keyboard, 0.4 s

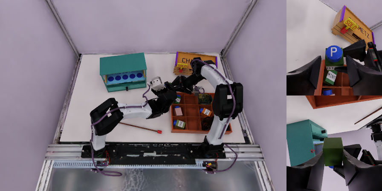R 158 810 507, -63 77 -9, -4 -14 -99, 38. L 123 789 499, 11 23 97, 81 -58 4, 55. Camera 954, -2 87 49, 100 2 0

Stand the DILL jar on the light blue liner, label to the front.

R> s1 x38
